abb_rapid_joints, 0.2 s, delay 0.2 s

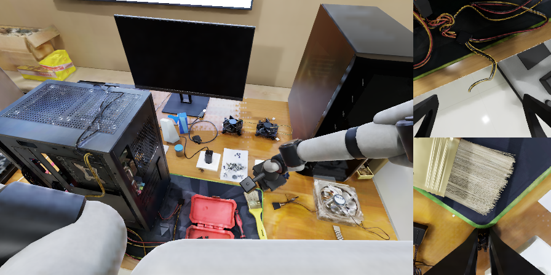R joints -57 24 -100 -64 -4 9 -39, 454 -151 14, 0 0 -100, 87 49 0, 11. L joints 25 127 -49 -120 49 -36 1, 183 398 91, 42 -29 -86, -57 -82 0, 89. Torso joints 709. Base. Camera 64 57 678, 70 0 -72, 1 -100 0
T_ROB_R: MoveAbsJ [-57.5,23.5,-99.6,-64.3,-3.6,8.8,-39.0], vmax, fine, tool0;
T_ROB_R: g_MoveTo 11.3;
T_ROB_L: MoveAbsJ [24.8,126.8,-48.9,-120.5,48.8,-36.2,0.9], vmax, fine, tool0;
T_ROB_L: g_MoveTo 88.7;
Set_torso [709.3];
Set_base [0.0,0.0,0.0];

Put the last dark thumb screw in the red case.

T_ROB_R: MoveAbsJ [-64.6,26.7,-102.3,-77.8,1.9,17.8,-40.1], vmax, fine, tool0;
T_ROB_R: g_MoveTo 6.1;
T_ROB_L: g_MoveTo 90.0;
